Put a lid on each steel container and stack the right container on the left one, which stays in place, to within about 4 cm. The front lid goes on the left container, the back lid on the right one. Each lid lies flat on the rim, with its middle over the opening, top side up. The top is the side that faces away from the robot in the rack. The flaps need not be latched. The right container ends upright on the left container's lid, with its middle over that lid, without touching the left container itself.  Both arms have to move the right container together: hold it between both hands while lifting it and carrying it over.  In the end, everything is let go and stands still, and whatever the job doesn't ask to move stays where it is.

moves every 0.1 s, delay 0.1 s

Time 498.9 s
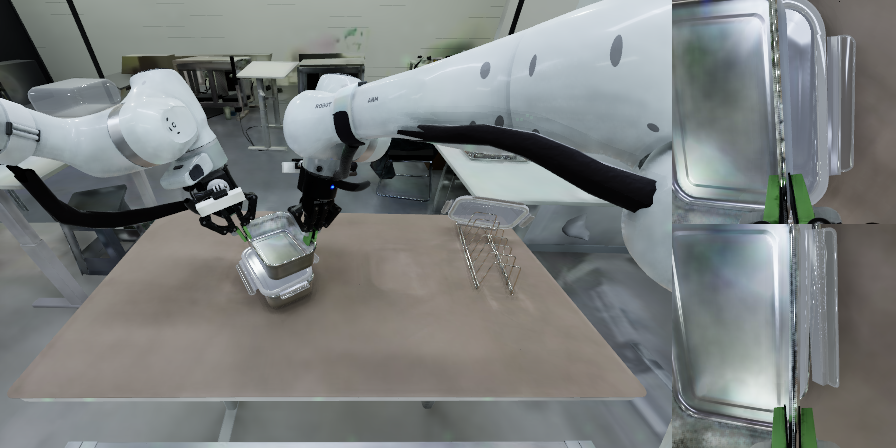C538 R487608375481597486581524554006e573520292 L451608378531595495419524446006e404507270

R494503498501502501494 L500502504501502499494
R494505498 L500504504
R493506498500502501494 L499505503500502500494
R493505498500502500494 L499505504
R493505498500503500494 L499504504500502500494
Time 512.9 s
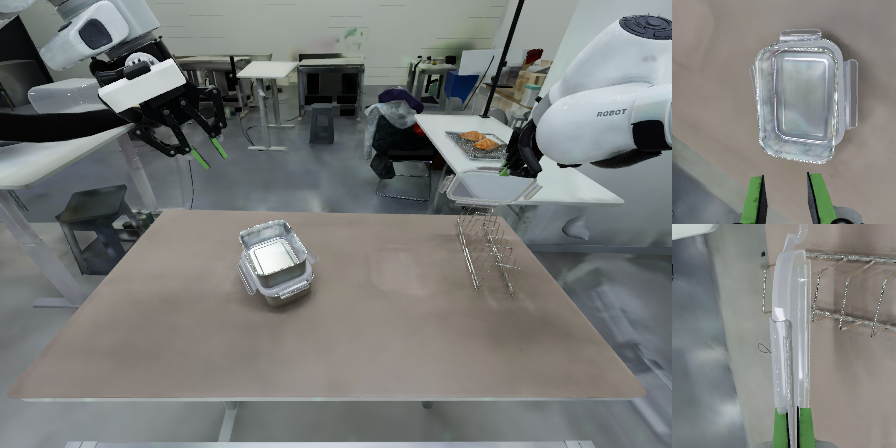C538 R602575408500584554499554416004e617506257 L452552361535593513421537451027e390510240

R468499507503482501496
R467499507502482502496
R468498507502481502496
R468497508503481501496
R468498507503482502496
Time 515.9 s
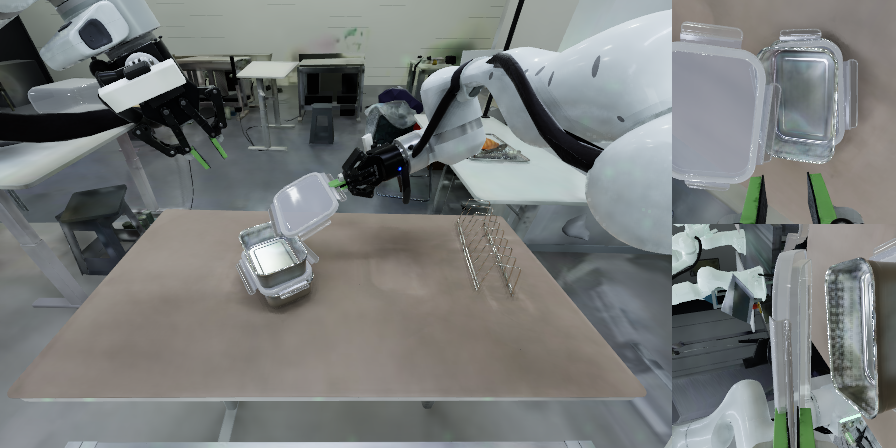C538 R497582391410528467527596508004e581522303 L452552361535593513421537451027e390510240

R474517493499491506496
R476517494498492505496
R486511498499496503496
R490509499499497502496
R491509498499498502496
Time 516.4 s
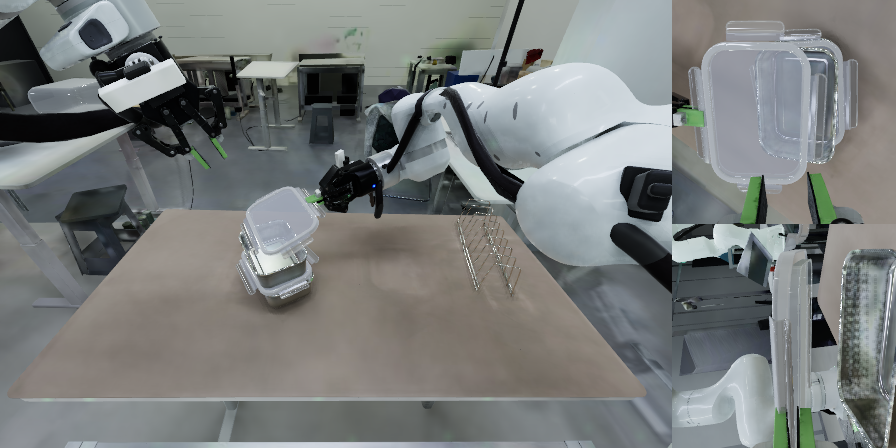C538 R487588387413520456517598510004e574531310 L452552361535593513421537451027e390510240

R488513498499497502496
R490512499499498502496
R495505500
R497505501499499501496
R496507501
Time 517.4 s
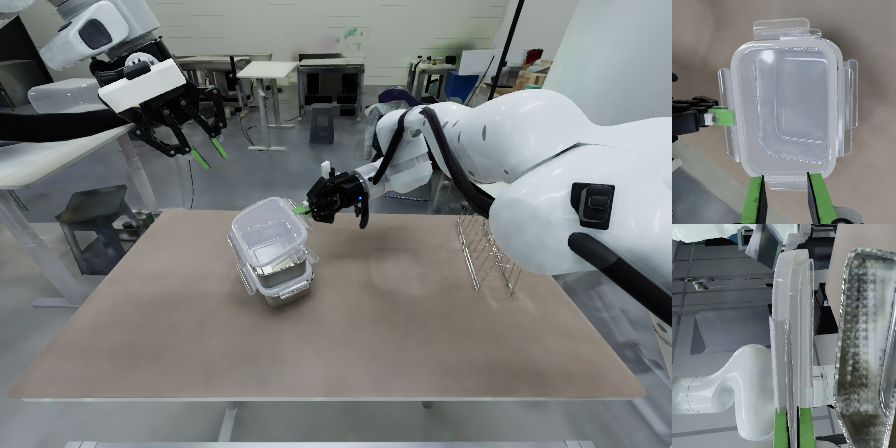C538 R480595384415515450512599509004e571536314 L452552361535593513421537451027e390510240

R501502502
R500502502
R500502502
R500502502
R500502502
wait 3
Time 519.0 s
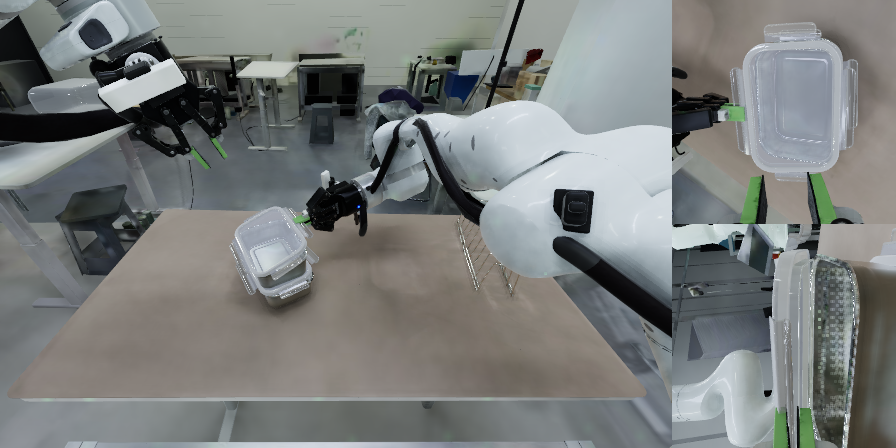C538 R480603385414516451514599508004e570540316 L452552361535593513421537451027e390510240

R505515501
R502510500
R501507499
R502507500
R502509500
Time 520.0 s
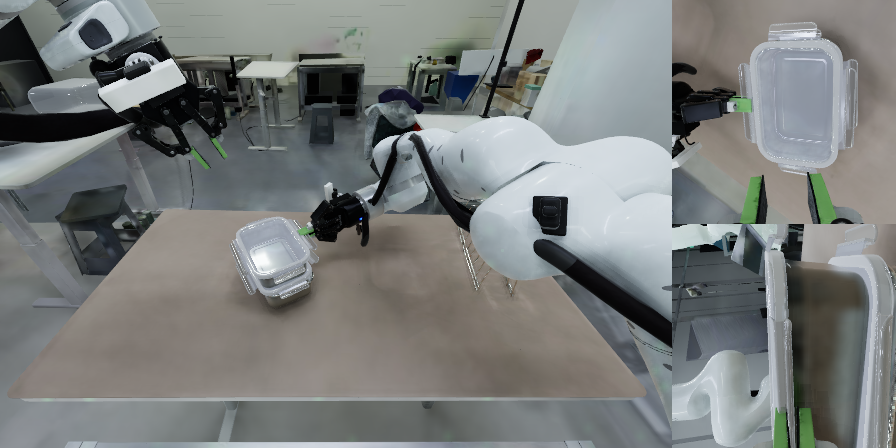C538 R482612386414516451514599507004e569543319 L452552361535593513421537451027e390510240

R501503499500500500516
R501503499500500500516
R501501499500500500507
hold
hold
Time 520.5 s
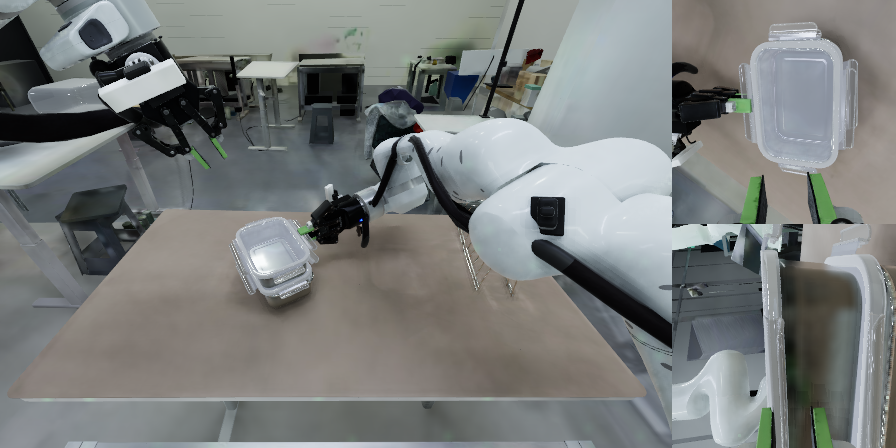C538 R482612386414515451514599507020e570544320 L452552361535593513421537451027e390510240

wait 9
R509498506
R519497511
R526489515
R524485514
R521474513500499500516
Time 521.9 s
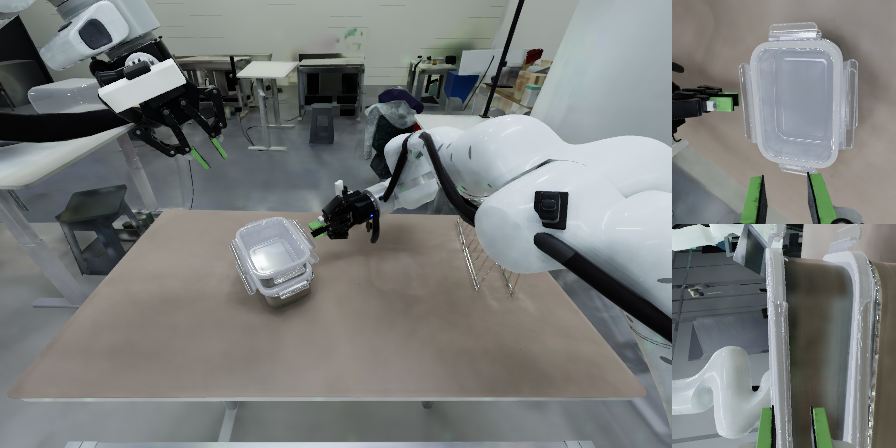C538 R491609391414515451513599507020e574543321 L452552361535593513421537451027e390510240

R522466513500499500516
R523464513500500499524
R521469512500500499515
R513480507500500500512
R509486505
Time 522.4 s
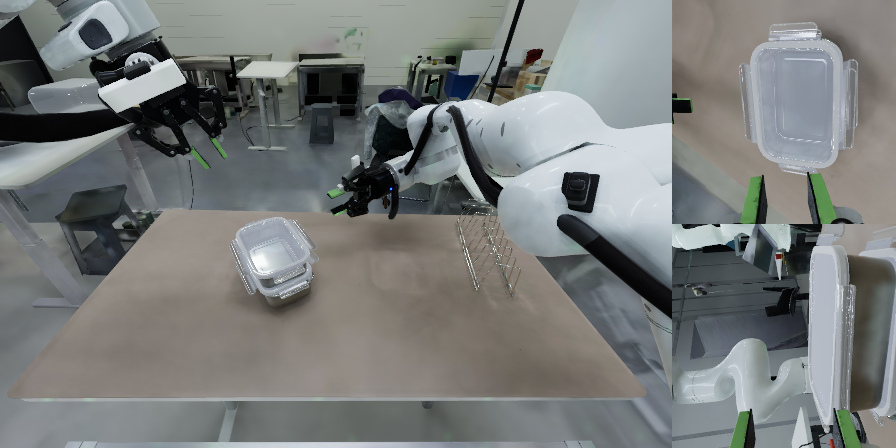C538 R501592397414516451514599508047e580539321 L452552361535593513421537451027e390510240

R504495503
R501498501
hold
hold
hold
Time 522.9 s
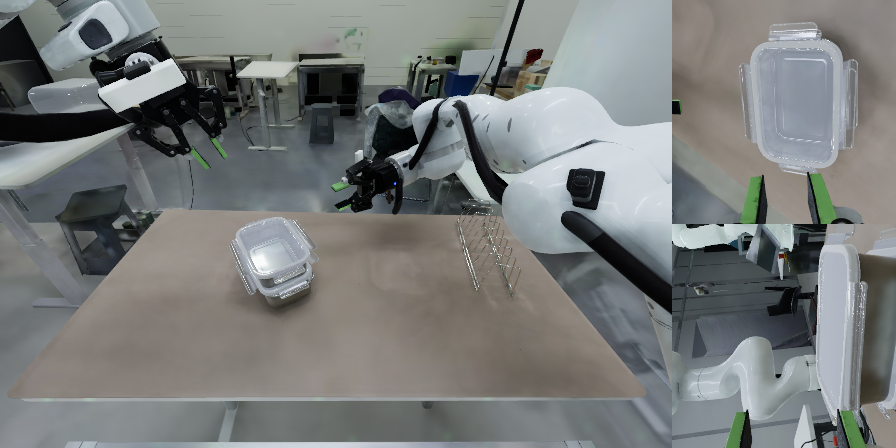C538 R502591397414516451514599508050e581539322 L452552361535593513421537451027e390510240

hold
hold
hold
hold
hold
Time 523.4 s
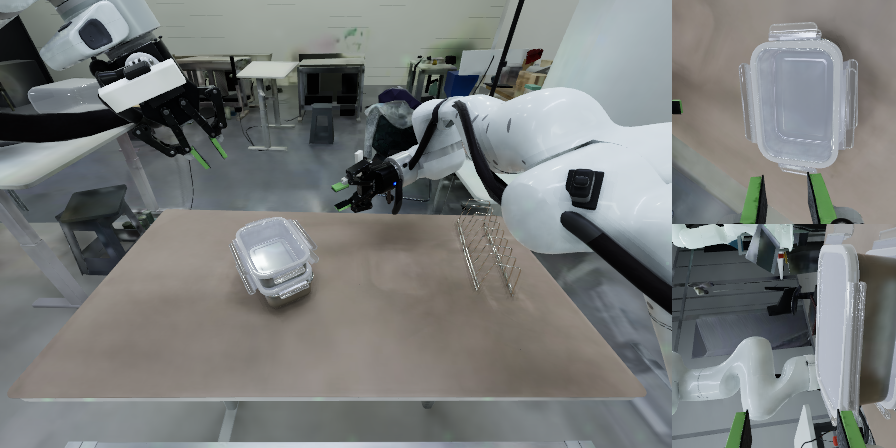C538 R502591397414516451514599508050e581539322 L452552361535593513421537451027e390510240

hold
hold
hold
hold
hold
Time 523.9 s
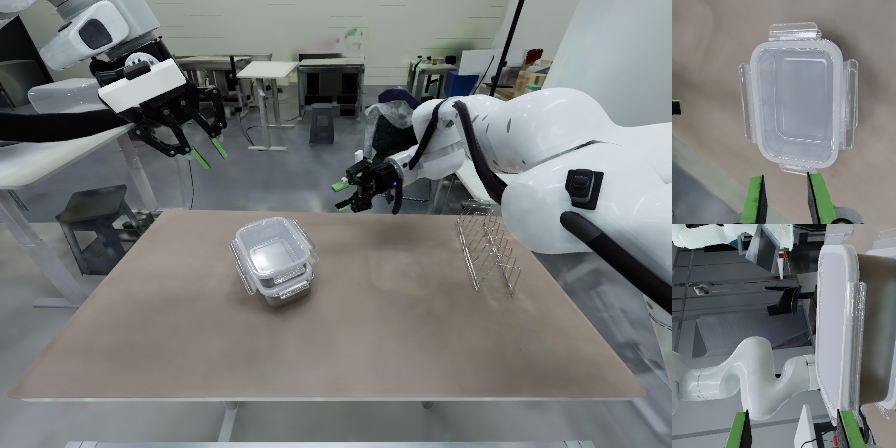C538 R502591397414516451514599508050e581539322 L452552361535593513421537451027e390510240

done
